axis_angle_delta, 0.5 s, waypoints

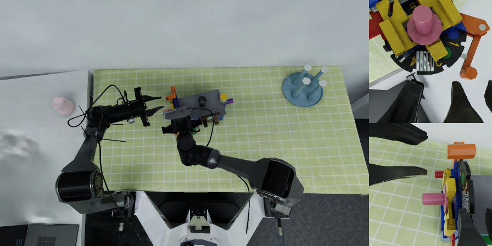R 312 66 183, 77 18 -62, 23 -97 0, 19. L 356 143 213, 44 -79 -43, 85 20 49, 28. Camera -4 -1 999, 33 5 -94, 0 -100 -6

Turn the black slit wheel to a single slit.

right position: 1.8 0.4 -1.7; rotation: -0.83 -0.48 -0.28 0.3; gripper: 1.8
left position: 0.0 0.0 0.0; rotation: 0.49 0.29 0.82 0.1
